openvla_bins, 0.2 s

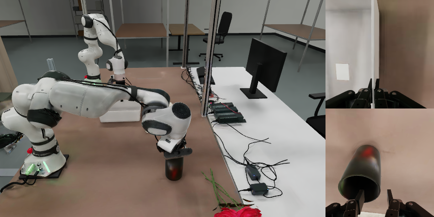R 31 208 1013, -10 58 81, -97 12 -21, 44. L -341 -72 1739, 1 92 40, -7 -40 91, 4. Camera 886, 0 -87 -50

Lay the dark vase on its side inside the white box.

125 135 138 128 128 128 127 128 128 128 128 128 128 0
